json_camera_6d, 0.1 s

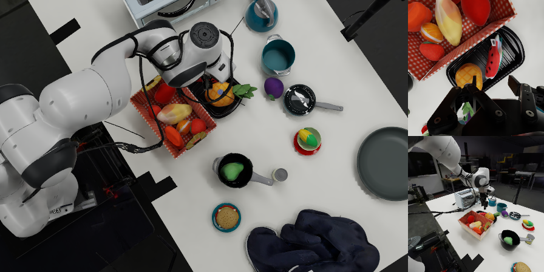R 6 -200 1261, 1 11 99, -8 -99 11, 65. Camera 1375, 0 -11 -99
{"arm": {"position": [0.006, -0.200, 1.261], "rotation": [-0.996, 0.085, -0.002, -0.085, -0.990, 0.108], "gripper": 0.065}}

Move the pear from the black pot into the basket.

{"arm": {"position": [0.018, -0.145, 1.233], "rotation": [-0.968, 0.249, -0.020, -0.250, -0.963, 0.106], "gripper": 0.064}}
